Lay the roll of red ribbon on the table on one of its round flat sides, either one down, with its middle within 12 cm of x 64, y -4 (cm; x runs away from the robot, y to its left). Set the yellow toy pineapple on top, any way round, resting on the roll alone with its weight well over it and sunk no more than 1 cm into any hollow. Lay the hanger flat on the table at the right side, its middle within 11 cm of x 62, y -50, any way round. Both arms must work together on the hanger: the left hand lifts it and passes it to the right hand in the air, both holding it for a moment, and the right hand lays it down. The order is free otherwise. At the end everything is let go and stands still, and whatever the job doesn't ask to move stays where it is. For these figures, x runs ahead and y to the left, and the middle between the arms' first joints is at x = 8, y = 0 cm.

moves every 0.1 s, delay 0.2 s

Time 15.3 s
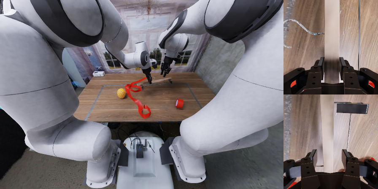C547 R548607409480597484526489404042e564499309 L518620401526597497527490404023e454503310

R500500498
R500500498
R500501498
hold
hold
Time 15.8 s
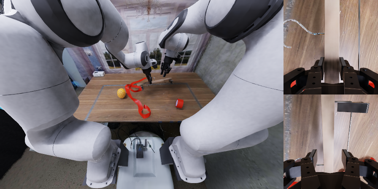C547 R548607409480597484526489404042e564499309 L519620400526597497526490404023e454503310

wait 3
R498508501
R496516502
R495523501
R494528501
R494529502
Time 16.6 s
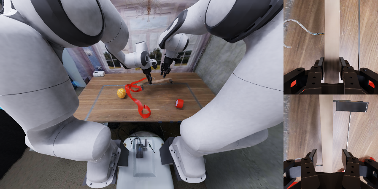C547 R548608408479596483525489404042e564499308 L519620400526597497526490404023e454503310

R495528503
R496524505
R496521507
R496519507
R496518508
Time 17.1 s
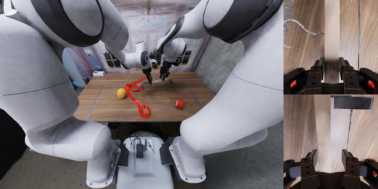C547 R546615405480596483525489404042e563499309 L519620400526597497526490404023e454503310

R496516508
R496517507
R496518507
R496517507
R497515508
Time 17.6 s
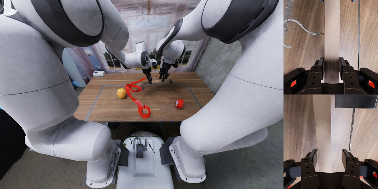C547 R546618405480596483524489404042e563499310 L519620400526597497526490404023e454503310

R497512508
R498510509
R498509509
R498509509
R498509508
